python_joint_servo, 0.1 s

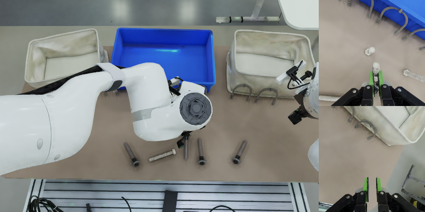R joints 29 -53 -16 -160 -40 119 3, 367 -409 190, 39 -23 -89, 47 -78 41, 16. L joints -28 5 -28 -124 35 134 -109, 386 -37 90, 42 8 -90, 46 -87 14, 10. Camera -1 0 853, 49 3 -87, 2 -100 -2
right.servo_j([0.506, -0.931, -0.282, -2.790, -0.696, 2.084, 0.045])
right.gripper.move(0.016)
left.servo_j([-0.488, 0.092, -0.488, -2.158, 0.607, 2.335, -1.897])
left.gripper.move(0.010)

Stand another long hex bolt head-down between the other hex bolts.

right.gripper.move(0.017)
left.servo_j([-0.542, 0.167, -0.487, -2.091, 0.821, 2.253, -1.992])
left.gripper.move(0.000)
